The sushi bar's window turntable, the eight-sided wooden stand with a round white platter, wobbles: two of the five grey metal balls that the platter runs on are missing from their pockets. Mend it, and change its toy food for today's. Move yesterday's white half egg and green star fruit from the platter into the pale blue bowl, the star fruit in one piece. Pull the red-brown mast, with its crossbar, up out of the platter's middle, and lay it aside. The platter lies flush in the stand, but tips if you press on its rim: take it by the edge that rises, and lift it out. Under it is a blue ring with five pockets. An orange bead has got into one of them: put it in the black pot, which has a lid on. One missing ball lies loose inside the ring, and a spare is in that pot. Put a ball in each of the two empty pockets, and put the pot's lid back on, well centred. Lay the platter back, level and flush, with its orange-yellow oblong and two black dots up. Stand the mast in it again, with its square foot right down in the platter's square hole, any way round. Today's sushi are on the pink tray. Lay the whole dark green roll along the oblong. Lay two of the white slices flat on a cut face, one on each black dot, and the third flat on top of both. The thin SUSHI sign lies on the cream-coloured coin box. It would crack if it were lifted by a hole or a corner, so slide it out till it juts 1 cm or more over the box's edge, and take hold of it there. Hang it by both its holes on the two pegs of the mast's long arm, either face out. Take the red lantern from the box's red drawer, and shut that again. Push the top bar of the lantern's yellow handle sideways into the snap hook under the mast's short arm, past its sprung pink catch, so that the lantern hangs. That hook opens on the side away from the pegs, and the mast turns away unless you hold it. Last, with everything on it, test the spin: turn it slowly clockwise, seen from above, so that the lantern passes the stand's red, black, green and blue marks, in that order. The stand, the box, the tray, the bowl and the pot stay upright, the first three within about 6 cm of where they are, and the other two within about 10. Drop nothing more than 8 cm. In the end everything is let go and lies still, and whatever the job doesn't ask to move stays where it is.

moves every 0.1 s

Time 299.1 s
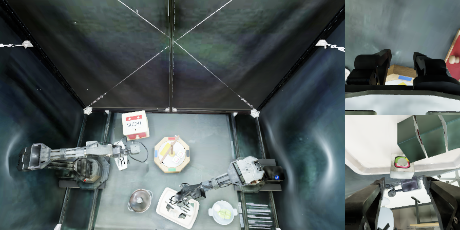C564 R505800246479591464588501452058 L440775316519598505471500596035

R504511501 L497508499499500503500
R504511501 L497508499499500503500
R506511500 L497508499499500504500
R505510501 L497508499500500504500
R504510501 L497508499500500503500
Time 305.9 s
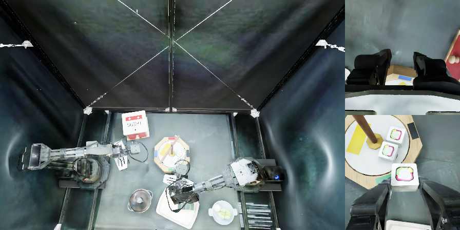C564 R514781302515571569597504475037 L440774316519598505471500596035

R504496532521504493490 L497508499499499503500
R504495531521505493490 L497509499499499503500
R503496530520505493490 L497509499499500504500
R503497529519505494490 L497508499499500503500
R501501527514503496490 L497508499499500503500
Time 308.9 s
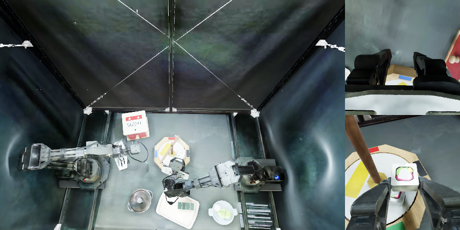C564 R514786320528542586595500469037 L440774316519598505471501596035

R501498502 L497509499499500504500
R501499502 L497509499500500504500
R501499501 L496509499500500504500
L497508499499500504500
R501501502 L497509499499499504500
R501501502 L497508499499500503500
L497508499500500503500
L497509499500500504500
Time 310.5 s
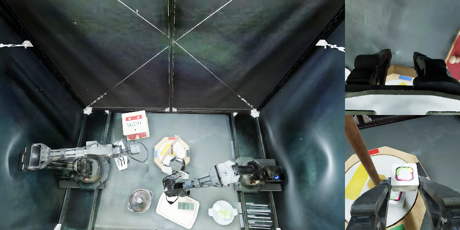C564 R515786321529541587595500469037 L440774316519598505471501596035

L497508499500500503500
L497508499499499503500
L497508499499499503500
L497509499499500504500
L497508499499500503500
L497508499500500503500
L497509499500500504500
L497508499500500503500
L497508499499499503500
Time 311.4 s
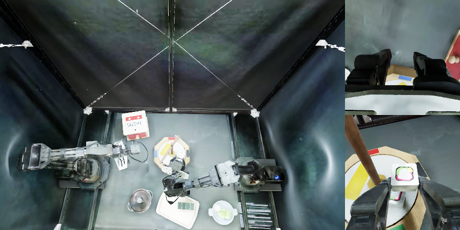C564 R515786321528541587595500469037 L440774316519598505471500596035

L497509499499499504500
R499502504499499498490 L497508499499499503500
R498505508 L497508499499500503500
R498505508498500498490 L497509499499500504500
R498505509 L497509499500500503500
R497504508500500499490 L497508499500500503500
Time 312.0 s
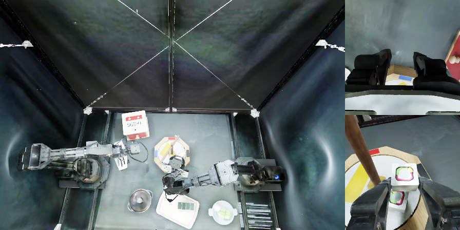C564 R514787324529541586595498469037 L440774316519598505471501596035

R495503507 L497509499500500504500
R495503504 L497509499499500504500
R496504503 L497508499499499504500
R496504502500500502490 L497508498499500503500
R497503500 L497508499499500503500
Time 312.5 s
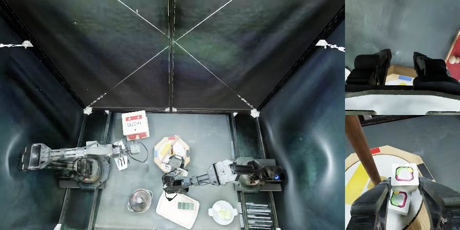C564 R514789325529541587595498469037 L440775316519598505471501596035

R498500498 L497509499500500504500
R499500498 L497508499500500503500
R498500498 L497508499500500503500
L497509499499500503500
R499500498 L497508499499500503500
L497509499499499504500
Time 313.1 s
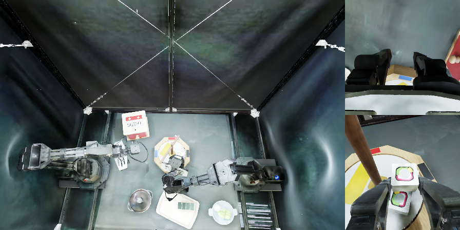C564 R514789325529541587595499469037 L440775316519598505471501596035

R499500498 L497509499500500504500
R498499499 L497508499500500503500
R499500498 L497508499500500503500
R498499498 L497508499499499504500
R499500498 L497508499499500503500
L497508499499500503500
R499500498 L497508499500500503500
R499500498 L497508500500499503500
R499501498 L497509500500500504500
L497508499500500503500
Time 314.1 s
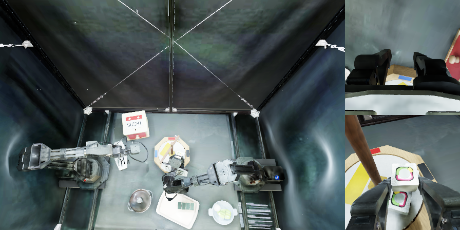C564 R514789325529541587595499469037 L440775316519598505471501596035

R498500498 L497509498499500504500
L497508499499500503500
L497508498499500503500
R499499499 L497509499499499504500
R498499499 L497508499500500503500
L497509499499500504500
L497508499499500503500
L497508499499500503500
R498499499 L497508499500500503500
L497509499500500504500
L498508499500500503500
L497508499499499503500
L497509499499499504500
L497509499500500504500
L497508499500500503500
L497508499499500503500
L497509499499500504500
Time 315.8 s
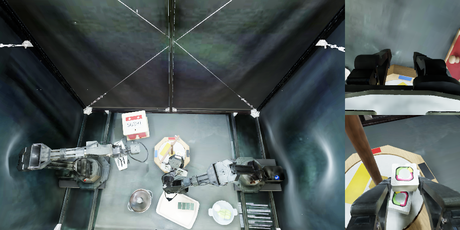C564 R513789325529541587595500469037 L440774316519598505471501596035

L497509499499500504500
L497508499500500503500
L497508499500500503500
L497509499500500504500
L497509499499500504500
L497508499499500503500
L497508498499500503500
L497508499500500503500
L497509499500500504500
R501503499 L497508499500500503500
R501505498 L497508499500500503500
R501507497 L497509499499499504500
R501507497 L497509499499499504500
R500506496 L497508499499500503500
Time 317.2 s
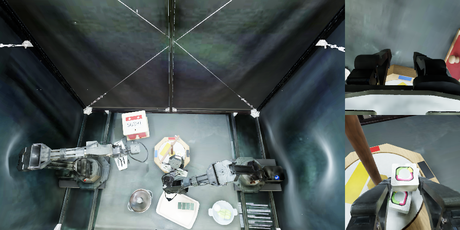C564 R514791325529541586595499468037 L440775316519598505471500596035

R500503497 L497508498499500503500
R500503497 L497508499500500503500
R500502497 L497509499500500504500
R500502498 L497509499499500504500
R500502498500499500514 L497508499499499503500
R500501498500499500509 L497508498499500503500
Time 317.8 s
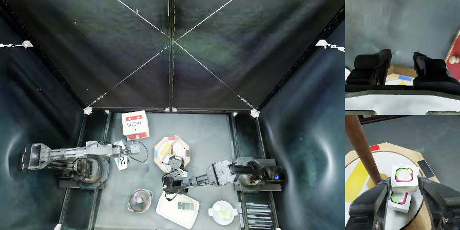C564 R514791325529541586595499468043 L440775316519598505471500596035

R500501498500499500505 L497508499500500503500
R500502498 L497508499500500503500
R500502498 L497509499499500504500
R500501498 L497509499499499504500
R500500499 L497508499499499503500
R499499500 L497508499499500503500
L497508499500500503500
L497509499500500504500
L497509499500500504500
L497508499499499503500
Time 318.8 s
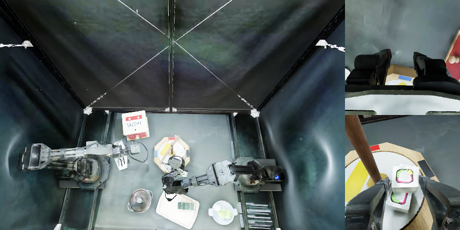C564 R513791325529541586595499469046 L440774316519598505471500596035

L497508499499500503500
L497508498499500503500
L497508499500500503500
L497509499500500504500
L497509499500500504500
L497509499499500504500
L497508499499500503500
L497508499499499503500
L497508499499500503500
L497508499499500503500
L497509499500500504500
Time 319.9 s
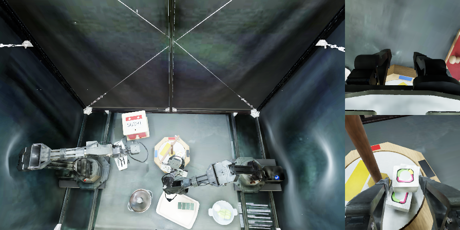C564 R513791324529541587595499469046 L440775315519598505471501596035

L497508499500500503500
L497508499500500503500
L497509499499500504500
L497509499499500504500
L497508499499499503500
L497508499500500503500
L497509499500500504500
L497508499500500503500
L497508499499499503500
L497508499499499503500
R497495493 L508514490497504500524
R495490484 L518520479494508496524
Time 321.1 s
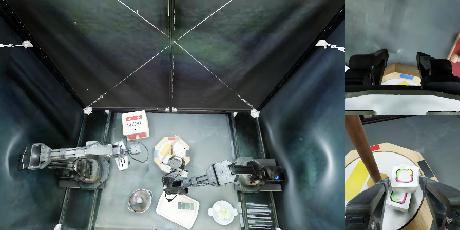C564 R513790324529540587595498469046 L442775314522598503473503596051

R493490482 L518521478494508496513
R494490482 L521520475494508494500
R494490483 L524519474494508492500
R495490485 L523517475494508492500
R504490485496500499500 L524518475494507492500
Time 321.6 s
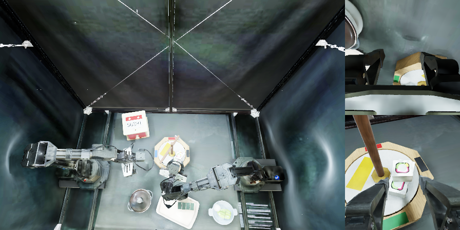C564 R512785316529541587595498470046 L454779305537593492486514598058

R513489486494500498500 L526518474494507492500
R520486486492499498500 L528518471495507491500
R520489493492499498500 L529517471496506491500
R517494498491500498500 L529516472497505491500
R516497503491500497500 L529515473497505491500
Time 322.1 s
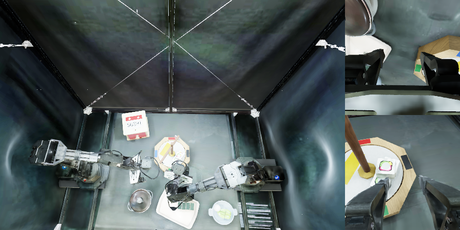C564 R519781312529549582596491472046 L468783294551584483499521598058

R511499504493500498500 L523512479498504493500
R513499505492500498500 L524512479500503493500
R516499505489500498500 L528513476502503493500
R519498504487500497500 L531513472503504491500
R514499504491500498500 L521512479502503494500
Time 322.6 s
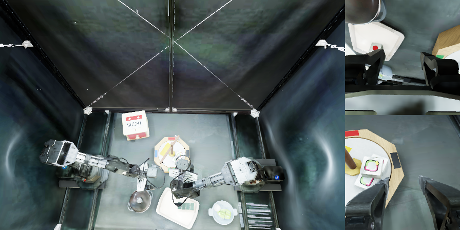C564 R526780313529559576596482477046 L480785284562576481506520598058

R514499504490500499500 L522512480501501493500
R517499502488500499500 L526513478502500492500
R520499503486500499500 L531513473502500490500
R514500504490501500500 L520511478502501494500
R515501504490501501500 L521510479502501493500
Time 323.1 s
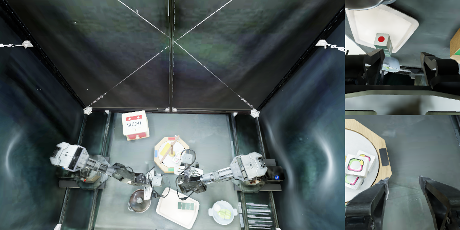C564 R532779313528570566596478482046 L492788276571568482509516598058

R517501503489500501500 L526512478502500491500
R520500503487500501500 L531512474502500489500
R514501503490501500500 L520511479502501492500
R514501502490501501500 L520510480503500491500
R517502502488501502500 L525511478504499490500
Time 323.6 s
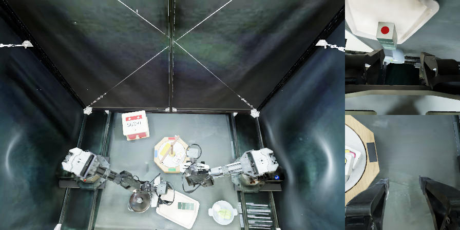C564 R540778313526580554596476488046 L504790268581557485510511599058

R520500503487501503500 L530511473505499487500
R514501503491501502500 L519510479504500491500
R515501502490501503500 L519509480504499491500
R519502501488501504500 L525510478506497489500
R521502503487502505500 L527511478506496488500
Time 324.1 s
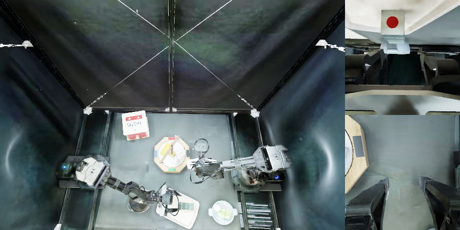C564 R548777313521589540598480493046 L516793259590542492508503600058

R523501503486503507500 L514508482504498492500
R524501502486503509500 L504505491501499497500
R519502502488503508500 L500504497
R515502501491503507500 L499504499
R513503500492503506500 L498505499
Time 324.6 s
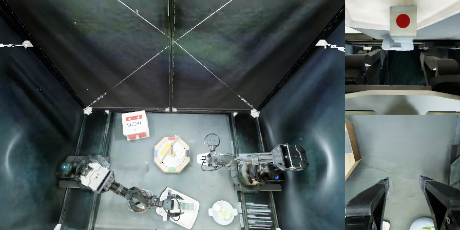C564 R557775314509597524600492494046 L519793256592538494507501600058

R512503500493503506500 L498505499
R509503501494503504500 L498505500
R507504501495503503500 L498504500
R505504501496502502500 L498505499
R503504501497502501500 L498505499
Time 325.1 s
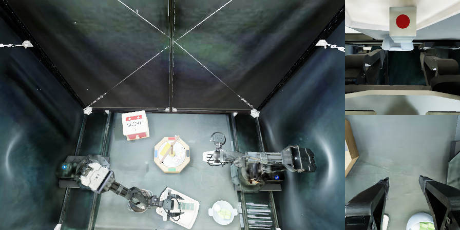C564 R561775314502598518600499492046 L519793256592538494507501600058

R500505500 L498502500
R498505500 L499499501501500499500
R498505500 L499497501
R498505500500501499500 L499497501
R498505500 L499498501
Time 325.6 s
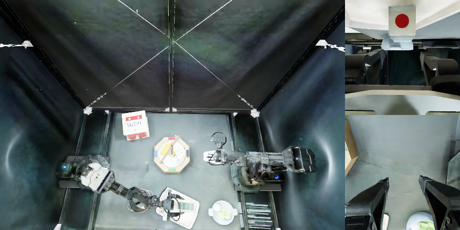C564 R562775314501598518600500492046 L519793256593537494507500600058

R497505500 L499498500
R498505500 L499497501
R498505500 L499498500
R497505499 L499497500
R497505499 L499498501
R498505499 L499498500
R498505499 L499498500
R498505500 L499498500
R498505499 L498499501
R498505499 L499498500
R498505499 L499498500
R498505499 L499498500
R498506500 L499497500
R498505500 L499498500
R498505500 L499498500
R498505500 L499498501
R497505500 L499498500
R497505500 L499498500
R497505499 L498499499
R498505499 L499498500
R498505500 L499498501
R498505500 L499498500
R497505499 L499497500
R498505500 L499498500
R498505500 L499498500
R498505499 L499498500
R497505499 L499498500
R498505500 L499497500
R497505499 L499499501
R497505499 L499498500
R498505500 L499498500
R498505500 L499498500
R497505500 L499497500
R497504500 L499498500
R498505500 L499498501
R498505500 L499498500
R498504500 L499498500
R498504499 L499497500
R498504500 L498499500
R497504499 L499498500
R498504499 L499499500
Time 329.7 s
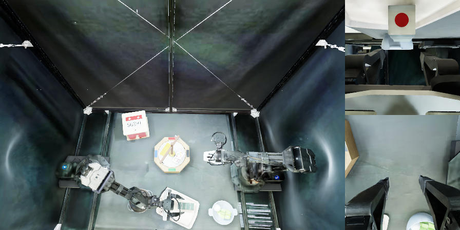C564 R562775314501598518600500492046 L519793256593537494507500600058

R498504500
R499505499
R498504500
R498504499
R498504500
R498504499
R498504500
R498504499
R498504499
R498504499
R498504499
R498504500
R498503500
R498501500
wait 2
L501503501499500500500
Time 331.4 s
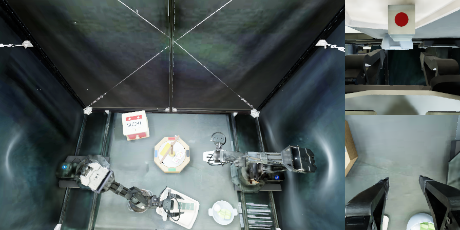C564 R562776314503598518600499492046 L519793256593537494507500600058

L502506501
L504508502
L504511503
L507513505
L507513505
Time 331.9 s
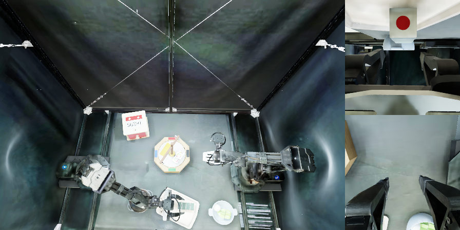C564 R562776314503598517600498491046 L519794256593537493508500600058

L508512504
L508512503
L508513503
L508513503
L508511503
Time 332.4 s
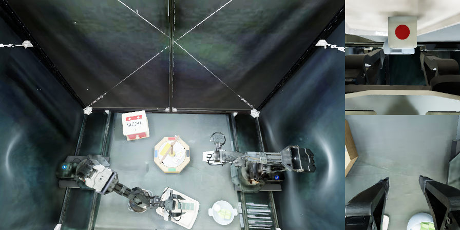C564 R561776314503598517600499491046 L521797256593537493508500600058

L509512504
L509511503
L509512504
L508511503
L508510504
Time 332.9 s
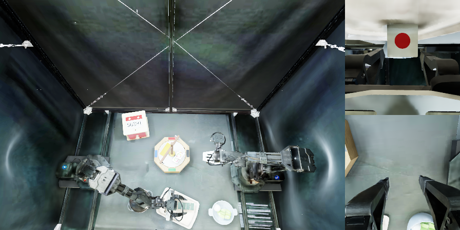C564 R561776314503598518600499491046 L523800256593537493508500600058

L509511503
L509511503
L508510504
L506508504
L505506504
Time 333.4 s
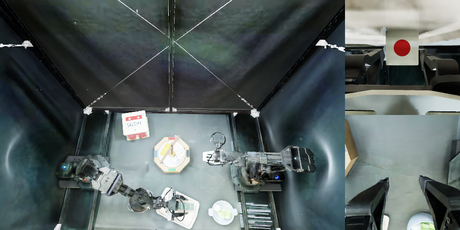C564 R561776314503598518600499491046 L525802255593537493508500600058

L504505503
L504505504
L504504503499499500492
L504504503499499500492
L503503502499499500484
L502503500500499500484
